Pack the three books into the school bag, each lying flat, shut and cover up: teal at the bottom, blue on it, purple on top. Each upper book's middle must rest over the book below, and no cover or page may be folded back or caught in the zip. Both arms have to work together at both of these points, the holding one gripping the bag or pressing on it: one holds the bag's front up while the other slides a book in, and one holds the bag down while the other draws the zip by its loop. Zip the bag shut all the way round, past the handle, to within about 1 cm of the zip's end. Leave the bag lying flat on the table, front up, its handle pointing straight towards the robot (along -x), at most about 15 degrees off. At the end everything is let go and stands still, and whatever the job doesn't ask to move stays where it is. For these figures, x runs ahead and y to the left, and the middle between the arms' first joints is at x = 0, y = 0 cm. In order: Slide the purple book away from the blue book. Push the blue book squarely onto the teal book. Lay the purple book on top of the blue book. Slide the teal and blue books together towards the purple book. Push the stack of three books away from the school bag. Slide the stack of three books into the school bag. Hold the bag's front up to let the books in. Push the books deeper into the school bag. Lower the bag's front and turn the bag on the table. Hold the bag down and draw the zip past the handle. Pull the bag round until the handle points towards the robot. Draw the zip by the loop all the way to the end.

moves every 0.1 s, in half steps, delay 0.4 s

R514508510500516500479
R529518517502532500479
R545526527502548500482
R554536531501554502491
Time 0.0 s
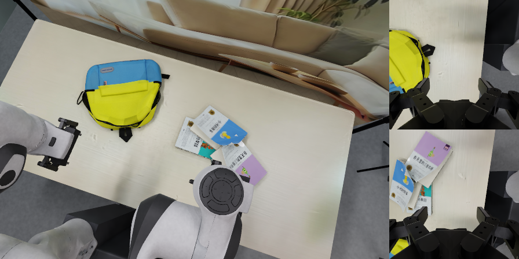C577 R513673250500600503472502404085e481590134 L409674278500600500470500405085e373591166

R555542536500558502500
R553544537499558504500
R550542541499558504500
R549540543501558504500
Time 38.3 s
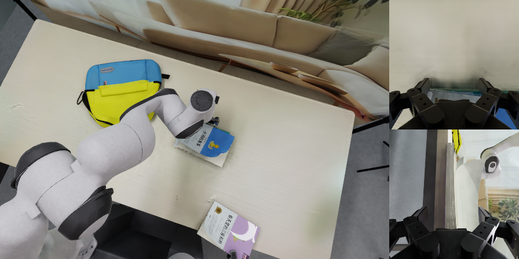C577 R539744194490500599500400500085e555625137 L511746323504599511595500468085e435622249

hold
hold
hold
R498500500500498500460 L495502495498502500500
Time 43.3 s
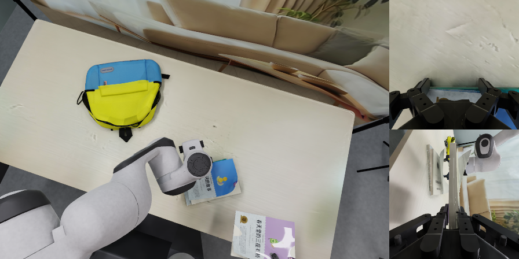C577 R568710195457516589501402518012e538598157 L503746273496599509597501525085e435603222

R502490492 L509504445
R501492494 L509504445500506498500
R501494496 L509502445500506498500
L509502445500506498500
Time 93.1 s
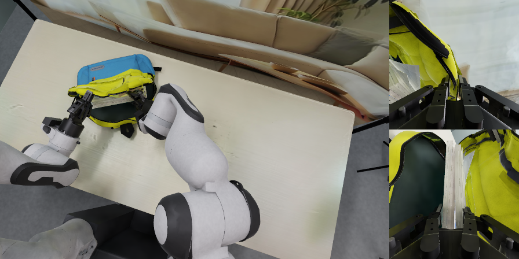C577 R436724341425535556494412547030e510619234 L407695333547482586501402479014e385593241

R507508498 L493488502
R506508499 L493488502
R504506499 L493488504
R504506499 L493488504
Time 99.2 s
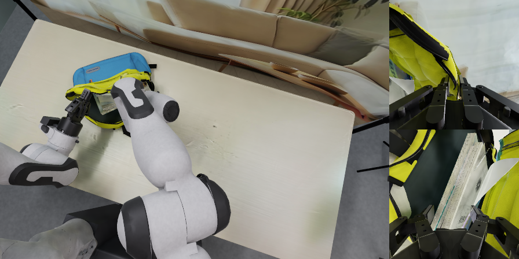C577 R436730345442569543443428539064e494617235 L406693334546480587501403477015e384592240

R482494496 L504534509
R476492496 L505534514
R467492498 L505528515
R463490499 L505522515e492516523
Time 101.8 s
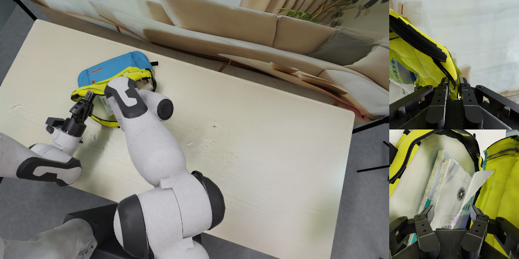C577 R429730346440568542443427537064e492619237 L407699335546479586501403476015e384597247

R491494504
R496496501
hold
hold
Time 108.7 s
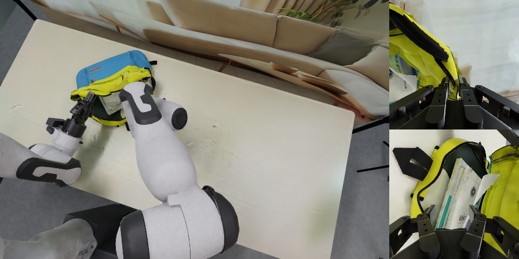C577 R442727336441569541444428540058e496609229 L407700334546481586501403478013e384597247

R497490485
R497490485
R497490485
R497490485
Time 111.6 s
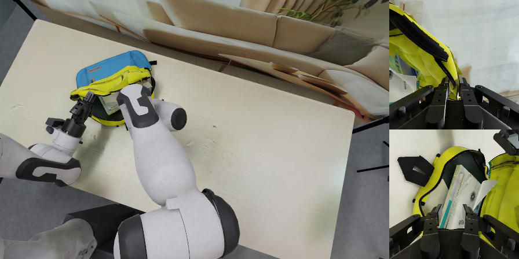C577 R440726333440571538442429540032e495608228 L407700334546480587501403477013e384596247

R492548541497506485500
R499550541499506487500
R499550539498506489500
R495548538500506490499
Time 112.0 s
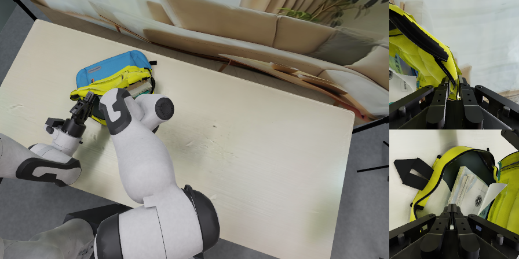C577 R435729334447579532435439546001e487609229 L407700334546480587501403477013e384596247

R491544539500504490499
R488540540500504490499
R483530543502504490499
R479524544502504490499
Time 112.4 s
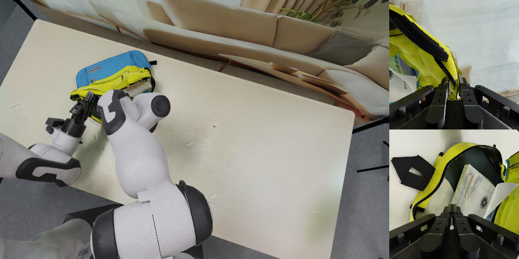C577 R435734335450581530434442547001e484612231 L407700334546480587501403477013e384596247

R477518544504504493499
R475516545504504493499
R475516543504504493499
R477518544504504493499
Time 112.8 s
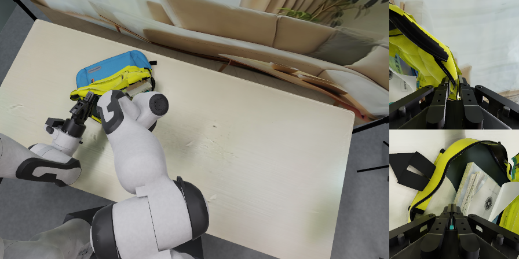C577 R434737337451582529433443548001e483614233 L407700334546480587501403477013e384596247

R477520544502504492499
R478520542502504492499
R480518540502504492499
R479518538503504495499
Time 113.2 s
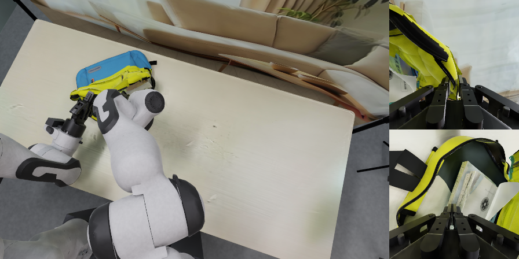C577 R431736339451582530433443548001e481616234 L407700334546480587501403477013e384596247

R478516540503502495499
R481516539503502495499
R483516535501502494499
R486516532501502494499
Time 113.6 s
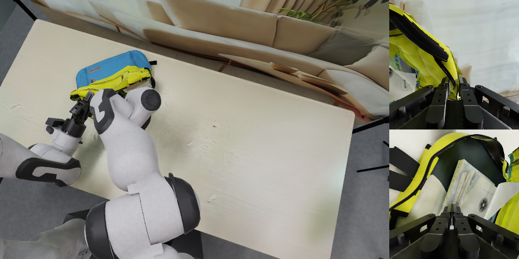C577 R429737341452583530433444548001e479617235 L407700334546480587501403477013e384596247

R489516530501502494499
R489516528
R490516526
R490516526
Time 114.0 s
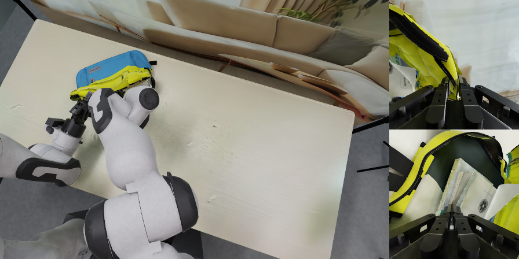C577 R427737342452582530433443548001e478618235 L407700334546480587501403477013e384596247

R492516527
R492516527
R492516527
R490516526
R490516526
R490514524
R491514520
R493514519
R494514517
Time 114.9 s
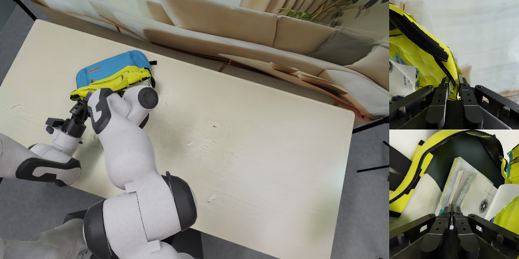C577 R427737343453583530433444548001e477619236 L407700334546481587501403477013e384596247

R495514513
R497514514
R497514512
R497514512
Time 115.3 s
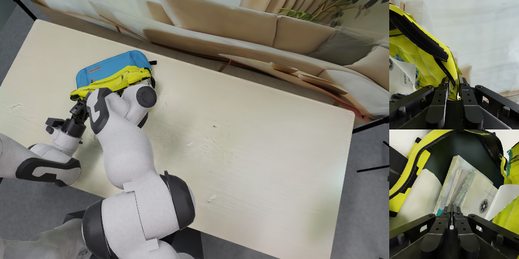C577 R426737344454583531432444548001e476619236 L407700334546481587501403478013e384596247

R497514512
R497514512
R497514512
R495514511
R496512509
R496512509
R496512509
R496512509
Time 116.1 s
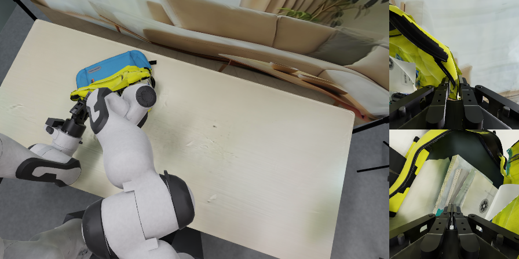C577 R426737345454583531432444548001e476619236 L407700334546481587501403478013e384596247

R496512509
R496512509
R496512509
R496512509
R496512509
R495504503
R495496497
R500494490
R506492483
R514492477
R522492468
R530494462
R535496457
R530504460
R523512462 L493500502
R518520467 L493500502
R516528469 L491500502
R516528469 L491500502
R516528469 L491500502
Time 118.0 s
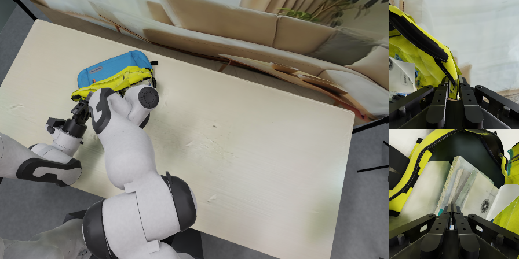C577 R429737343454583531432445549001e477618235 L408700334547481586501403478013e384596247

R515528471 L491500502
R515528471 L491500502
R510526474 L491500502
R506524477 L491500502
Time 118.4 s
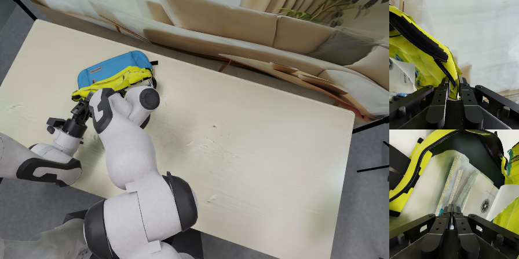C577 R429737343454583531433444548001e478618235 L408700334547481586501403478013e384596247

R501524480 L493500502
R496522483 L493500502
R491522487 L493500502
R485522492 L493500502
R478520497 L493500502
R473520502 L495500503
R472520504
R472520506
R476520507 L506500501
R475520509 L508502500
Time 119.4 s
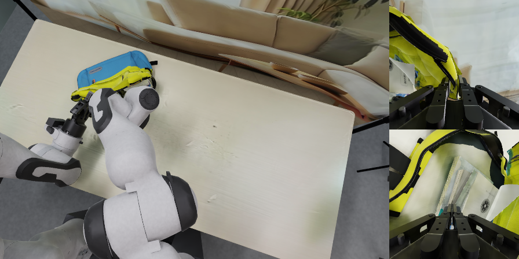C577 R428737343453583531433444548001e477619236 L407700334546481586501403478014e384596247

R475520509 L508502500
R477520509 L508502500
R482520506 L508502500
R485520503 L509502498
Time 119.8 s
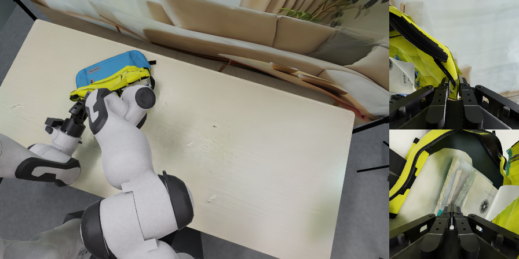C577 R426737344454583532432444548001e476619236 L406700335546480587501403477014e384596247

R487520501 L509502498
R487520501 L509502498
R487520501 L509502498
R487520501 L509502498
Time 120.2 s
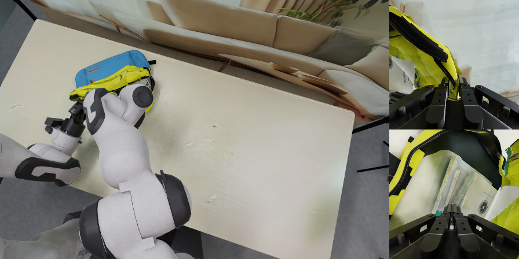C577 R424737345454583532432444548001e474620236 L406699335546480587501403477014e384596247

R487520501 L509502498
R487520501 L509502498
R487520501 L509502498
R487520501 L509502498
R487520501 L509502498
R487520501 L509502498
R487520501 L509502498
R490498498 L509502498
R493476494 L509502498
R496474489500500500499 L507502498
R499472485501500502499 L504502499
R500470482
R503466478503498505499 L490502500
R506466477504498507499 L487502501
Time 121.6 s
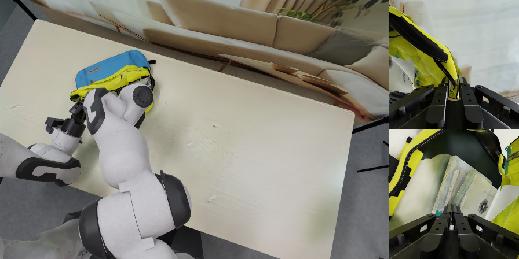C577 R425737346455583532433445549001e474620236 L407699335546480586501403477014e384596247

R503466478504498507499 L485502501
R503468478503498505499 L481502502
R503472480 L477502503
R500474482 L474502504500494502490
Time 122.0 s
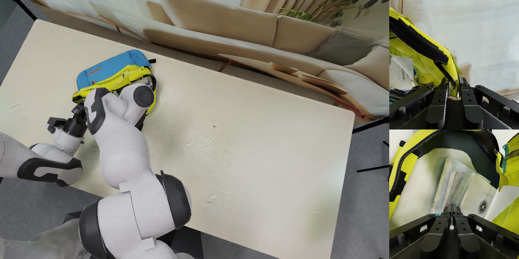C577 R425737345454583532433444549001e475620236 L409699334548480586501403477014e385596247

R500474482 L472504504500494502490
R500474482 L474504504500494502490
R500476482 L474502504500494502490
R500476482 L474502504500494502490
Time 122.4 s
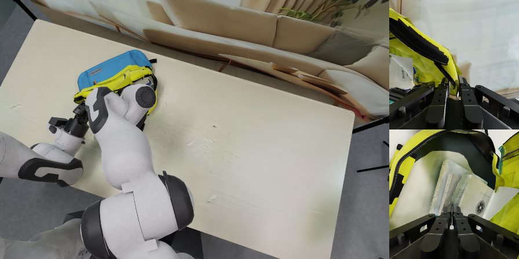C577 R426736345453582532433443548001e476619236 L410699334548480585500403477014e385596247

R500476482 L474504504500494502490
R502476482 L474504504500494502490
R500476482 L474502504500494502490
R502478484 L474502504500494502490
R504482484 L474504504500494502490
R505486487 L474504504500494502490
R505488487 L474504504500494502490
R505488489 L472504504500494502490
R505488489 L474502504500494502490
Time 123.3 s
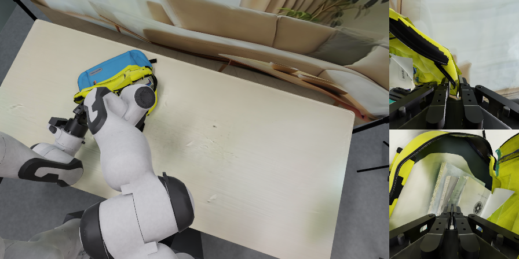C577 R425734344453582532433443548001e476618235 L410699334548480585500403477014e385596247

R505488489 L474502504500494502490
R505488489 L474502504500494502490
R505488489 L474504504500494502490
R504488491 L474504504500494502490
R504492493 L474502504500494502490
R503496497 L474502504500494502490
L474502504500494502490
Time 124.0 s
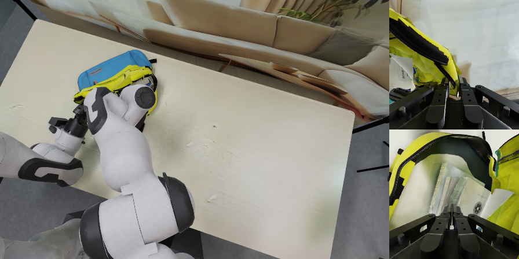C577 R425734344452582532434443548001e476617235 L410699334548480585500403477014e385596247

L474502504500494502490
L474504504500494502490
L477504503
L483502502
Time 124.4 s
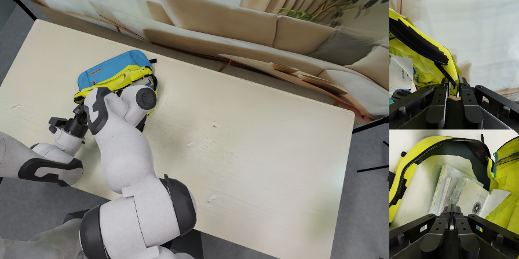C577 R426732343452582532434442547001e477616234 L410699334548480585500403477014e385596247

L489502502
L492504500
L494502501
R509506496500502498516 L494504501
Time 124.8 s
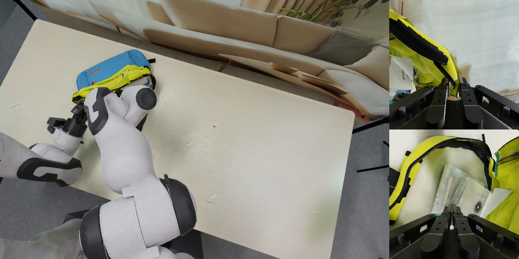C577 R426733342452582532434442547001e477616234 L408699334547480586501403477014e384596247

R519510490500502498516 L494504501
R524514485499500498513 L494502501
R525514483499500498505 L494504501
R520508486 L494504501
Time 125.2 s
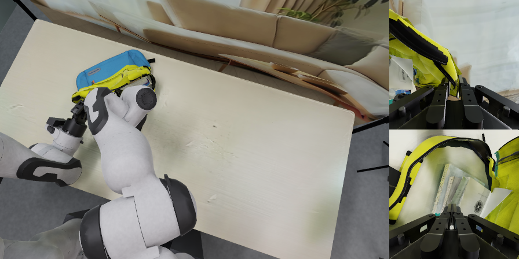C577 R426733342452582532434442548002e477616234 L408699334547480586501403477014e384596247

R510508492 L494504501
R503510495 L494502501
R500510498 L494502501
R498516500 L494504501
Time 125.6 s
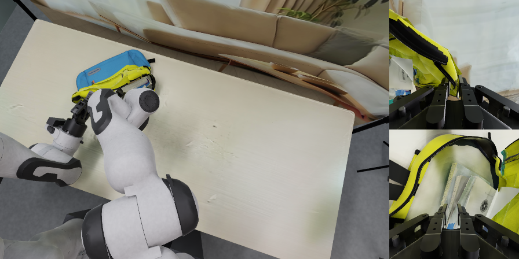C577 R429735341453582532433443548017e478616234 L408699334547480586501403477014e384596247

R500520502 L494504501
R499520504 L494502501
R499520506 L494502501
R500516508 L494504501
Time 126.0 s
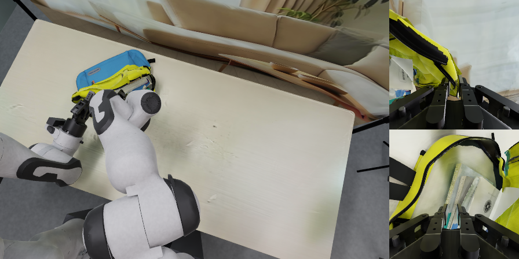C577 R430736340453582532433443548017e479616234 L408699334547480586501403477014e384596247

R500514510 L494502501
R498514510 L494502501
R498514510 L494504501
R498514510 L494504501
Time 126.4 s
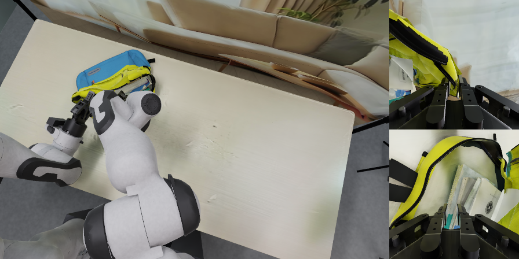C577 R430737339453582532433443548017e479616234 L408699334547480586501403477014e384596247

R498514510 L494502501
R498512510 L494502501
R498512510 L494504501
R498508510 L494504501
R497504512 L494502501
R497502512 L494502501
R497500514 L494504501
R497500512 L494504501
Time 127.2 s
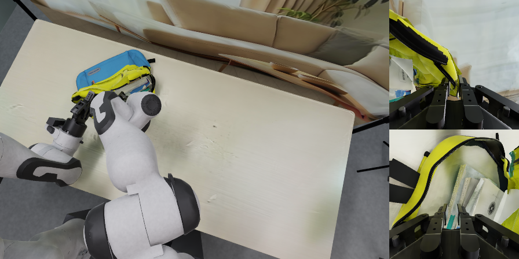C577 R430738339453583531433444548017e479616234 L407699335547480586501403477014e384596247

R497500512 L494504499
R497500512 L494502499
R497500512 L494502499
R497500512 L494502499
R495502511 L494502499
R496502509 L494504499
R497504505 L496504499
R497502503 L496504499
L496502499
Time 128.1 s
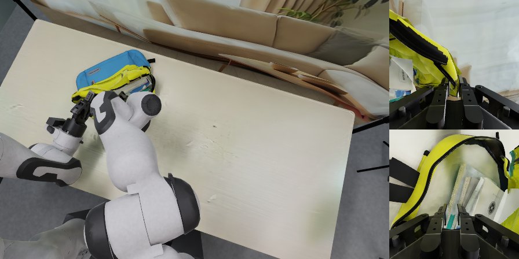C577 R430738339453583532433444548017e479617235 L407699335547480586501403477014e384596247

L496502499
L496504499
R495502505 L496504499
R490502508 L496504499
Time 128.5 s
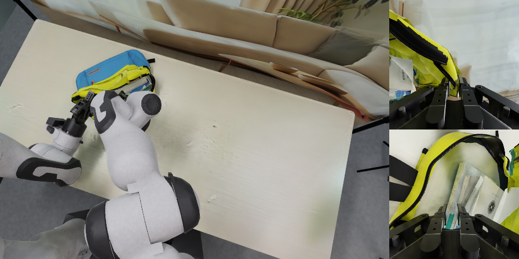C577 R430738340453582532433443548017e479617235 L407699335546480586501403477014e384596247

R485502511 L496504499
R481502512 L496504499
R478502513 L496504499
R476502513 L498504500
R476502513
R478504513498500500500
R482504514
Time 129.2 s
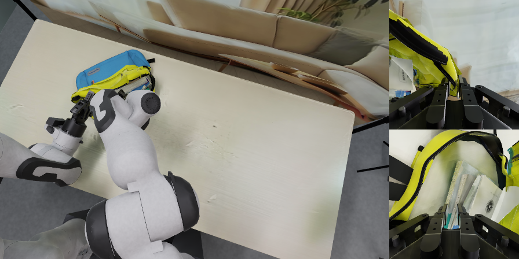C577 R428738342453582533434442548017e478618236 L407699335546480586501403477014e384596247

R482504514
R485504513 L504502499
R483504512 L505502497
R483504512 L507502498
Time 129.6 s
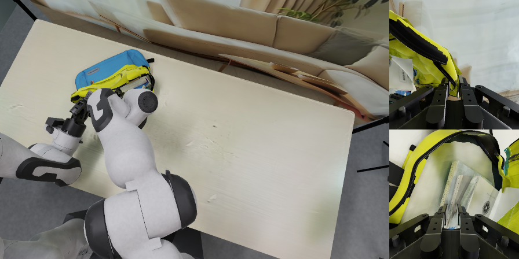C577 R425738343452581533434441547017e477620236 L406699335546480587502403477014e384596247

R485504511 L507502498
R483504512 L507502498
R483502512 L507500498
R485502511 L507500498
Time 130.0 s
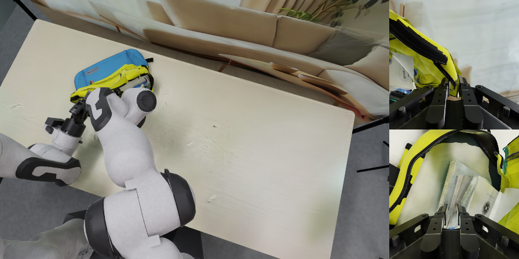C577 R424738345451581534435441547017e477621237 L406700335546481587502403477014e384596247

R488504507 L507500498
R491504504 L507500498
R493504502 L507500498
R493502502 L507500498
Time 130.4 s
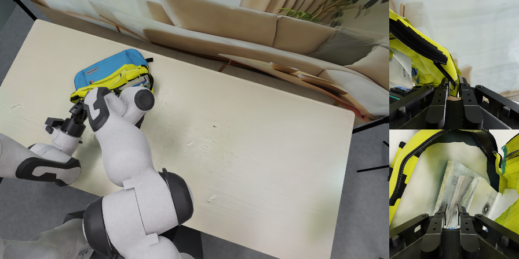C577 R422738346451581534435441547017e475622237 L406700335546481587502403477014e384596247

R493502502 L507500498
R493502502 L506500499
R493502502 L506500499
R495502503 L506500499
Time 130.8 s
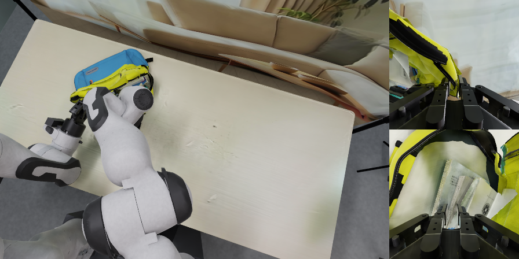C577 R422738346452581534435441547017e475622237 L406700335546481587502403477014e384596247

R496502501 L506498499
R496502501 L506498499
L504498501
L504498501
L504498501
L504498501
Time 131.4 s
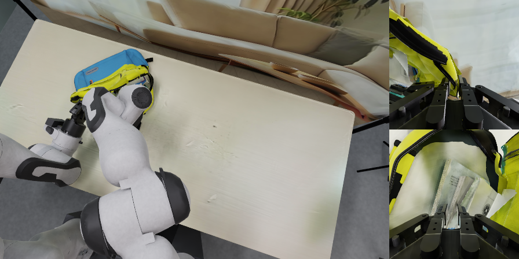C577 R421738347452581533434442547017e474623237 L406700334546481587502403477014e384596247

L504498501
L504498501
L504498501
L504498501
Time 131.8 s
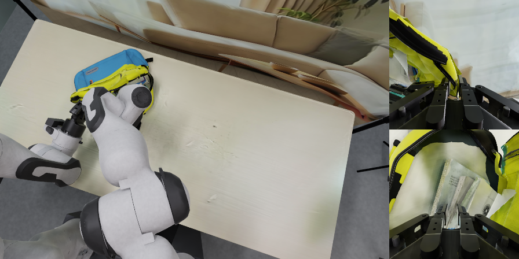C577 R421738347452582533434442547017e474623237 L406700334546481587502403477014e384596247

L504498501
L504498501
R513496489502500500483
R525494479502500500483
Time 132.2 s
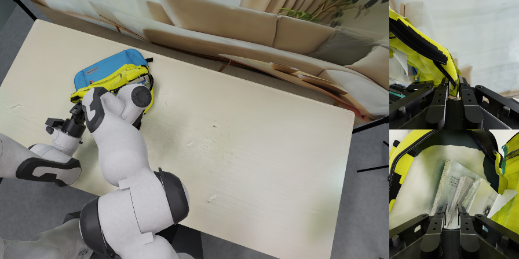C577 R421739347452582532433443548017e473623237 L406700334546481587502403477014e384596247

R536492470502500500486
R547492460502500500495
R553490451
R554480445
R552466445503500503500 L496498501
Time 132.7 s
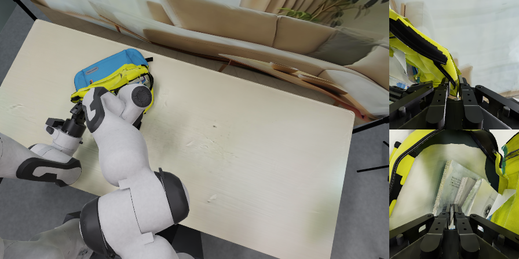C577 R421738347453582532433443548003e474623237 L407700334546481587502403478014e384596247

R550452446505500503499 L496498501
R550444444507500506499 L496498501
R553442443507500504499 L496500501
R560440438507500506499 L496500501e485500501
